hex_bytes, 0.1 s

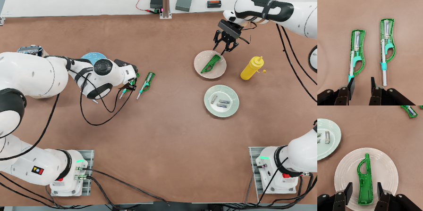R 324 932 649, -36 86 -36, -71 0 70, 51. L -191 960 438, 8 97 21, 92 0 -39, 34. Camera 1050, -2 95 32, 100 2 0

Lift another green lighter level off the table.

7FB7FD8008008008006AA7E485C8188008008009CE
